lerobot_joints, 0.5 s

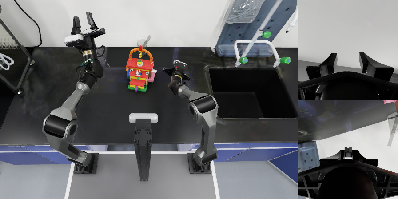R joints 22 114 -67 66 -31 -33, 524 -205 159, 90 -17 -41, 27 94 21, 16. L joints -18 92 -80 -33 -50 17, 460 241 555, 81 17 57, 4 94 -33, 48. Camera -199 -12 1038, 50 -2 -87, -1 -100 2
{"right_j1.pos": 21.5, "right_j2.pos": 113.8, "right_j3.pos": -67.0, "right_j4.pos": 65.7, "right_j5.pos": -30.6, "right_j6.pos": -33.2, "right_grip.pos": 19, "left_j1.pos": -18.2, "left_j2.pos": 91.9, "left_j3.pos": -80.0, "left_j4.pos": -33.2, "left_j5.pos": -50.2, "left_j6.pos": 16.9, "left_grip.pos": 56}

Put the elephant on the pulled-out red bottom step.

{"right_j1.pos": 29.9, "right_j2.pos": 108.6, "right_j3.pos": -53.7, "right_j4.pos": 58.9, "right_j5.pos": -36.4, "right_j6.pos": -27.3, "right_grip.pos": 0, "left_j1.pos": -18.2, "left_j2.pos": 91.9, "left_j3.pos": -80.0, "left_j4.pos": -33.2, "left_j5.pos": -50.2, "left_j6.pos": 16.9, "left_grip.pos": 55}
